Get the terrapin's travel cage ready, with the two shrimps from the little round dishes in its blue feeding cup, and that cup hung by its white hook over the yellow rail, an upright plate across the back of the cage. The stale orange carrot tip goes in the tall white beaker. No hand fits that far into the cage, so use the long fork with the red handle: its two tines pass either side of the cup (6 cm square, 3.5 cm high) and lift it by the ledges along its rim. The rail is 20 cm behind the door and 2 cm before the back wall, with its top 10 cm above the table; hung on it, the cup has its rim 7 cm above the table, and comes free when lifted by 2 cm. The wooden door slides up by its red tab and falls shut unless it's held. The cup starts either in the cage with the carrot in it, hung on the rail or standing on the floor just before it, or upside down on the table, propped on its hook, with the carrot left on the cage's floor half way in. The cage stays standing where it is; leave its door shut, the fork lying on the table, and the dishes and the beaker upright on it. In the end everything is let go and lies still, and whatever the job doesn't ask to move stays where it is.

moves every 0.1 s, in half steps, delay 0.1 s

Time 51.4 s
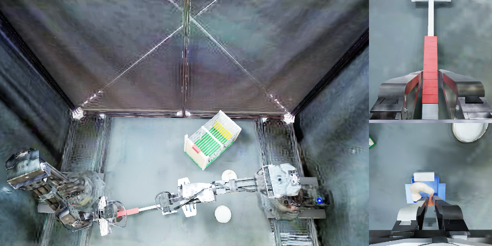C563 R500766288503600501520500402007 L430778275570570515479499598019

R492486497
R494488496
R496492497
R498494496
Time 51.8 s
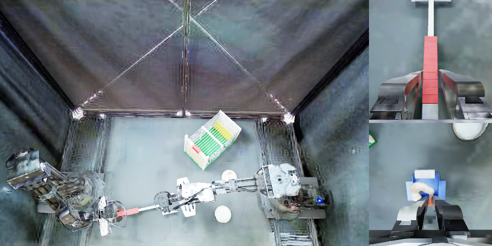C563 R499765288502600501520500402007 L430778275570570515479499598019

R498494496
R499496498
R499496498
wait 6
R500510500
R500520500498498501500
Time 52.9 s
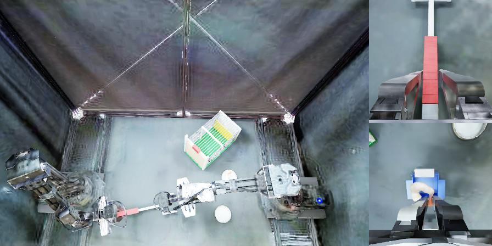C563 R499764288501600501521501402007 L430778276570570515479499598019

R502538499
R507554501
R510564502
R510564502
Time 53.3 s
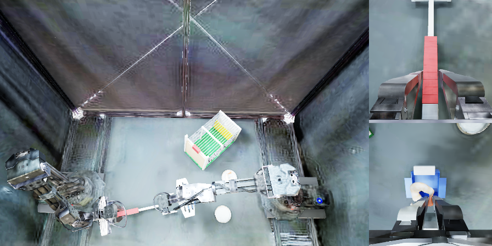C563 R498768287498600500522501402007 L430778276570570515479499598019

R510554502502500495500
R513544503502500495500
R513532503501500493516
R513526503501500493516
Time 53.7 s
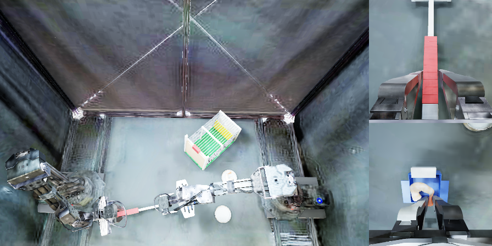C563 R497773287497600500522501403009 L430778276570570515479499598019

R513522503501502493511
R512520501499502494500
R512520501499500494500
R513520503501502493500
